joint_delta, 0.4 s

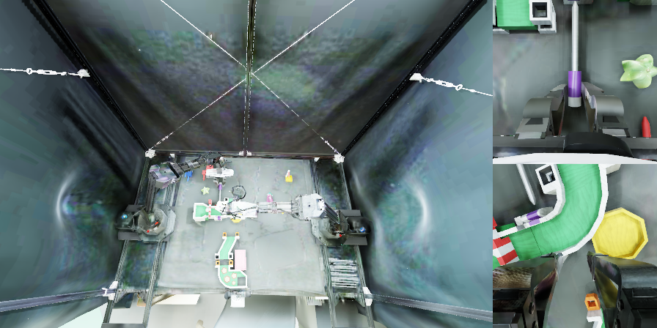R joints -3 34 -20 -7 65 108, 42 83 80, 14 19 -97, -28 -93 -22, 23. L joints 43 28 3 -16 72 -43, 224 138 25, -35 0 -93, -3 100 1, 15. Camera -234 9 1226, 45 -1 -90, 2 -100 2

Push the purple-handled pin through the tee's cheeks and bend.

R552503507386466435502 L506500493499500500485
